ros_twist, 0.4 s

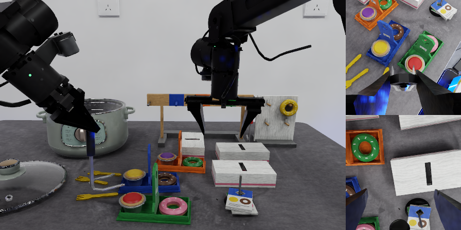R 346 -114 123, 14 -3 -99, -17 -99 1, 81. L 200 143 181, 39 -54 -75, -82 -58 0, 30. Camera -224 -15 309, 97 3 -25, 3 -100 0

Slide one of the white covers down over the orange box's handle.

right_twist: {linear: {x: 0.140, y: 0.036, z: -0.001}, angular: {x: -0.02, y: -0.20, z: 0.11}}
right_gripper: {position: 0.082}
left_twist: {linear: {x: -0.046, y: -0.005, z: -0.035}, angular: {x: 0.02, y: 0.00, z: -0.09}}
left_gripper: {position: 0.000}
